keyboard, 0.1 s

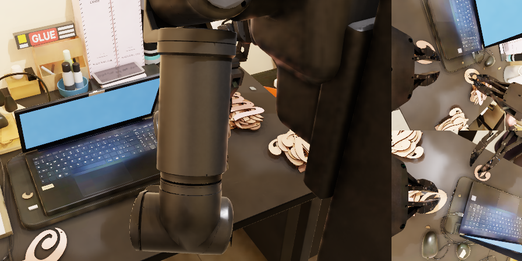R 49 779 1067, -21 96 -19, -69 -1 73, 23. L 15 785 872, -7 84 54, 99 0 14, 31. Camera 838, 0 61 79, 100 0 0

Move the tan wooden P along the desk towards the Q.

R> a1 f3 L> a1 f3 s4 q1
